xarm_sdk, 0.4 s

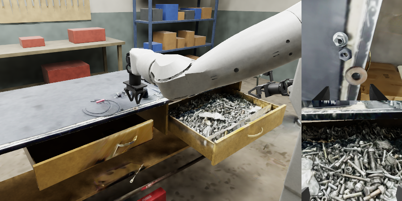R 443 -243 38, 93 -1 -37, -1 -100 -2, 89. L 697 375 42, 6 0 -100, -98 -18 -6, 41. Camera -175 888 479, 75 -52 -40, -57 -82 0
right.set_servo_cartesian([442.8, -243.2, 37.9, -177.6, -68.0, -2.9])
right.set_gripper_position(843)
left.set_servo_cartesian([697.3, 375.5, 42.1, -176.3, -0.5, -79.8])
left.set_gripper_position(388)

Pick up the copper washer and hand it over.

left.set_servo_cartesian([695.5, 375.8, 38.9, -176.5, -0.8, -79.9])
left.set_gripper_position(381)
